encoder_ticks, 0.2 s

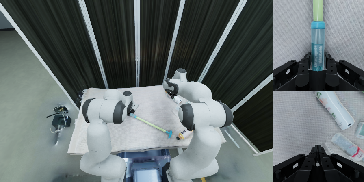R joints 7 14 -10 -117 3 130 -47, 589 -272 185, 0 0 -100, -3 -100 0, 1. L joints -9 22 -3 -135 3 157 59, 497 144 25, -1 0 -100, -88 48 1, 29. Camera -109 43 1116, 64 3 -77, 2 -100 -2
2131,2208,1936,722,2082,3530,1509,1,1948,2299,2016,513,2080,3830,2724,29

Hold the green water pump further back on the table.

2131,2208,1936,722,2082,3530,1509,0,1950,2298,2014,512,2077,3830,2727,0
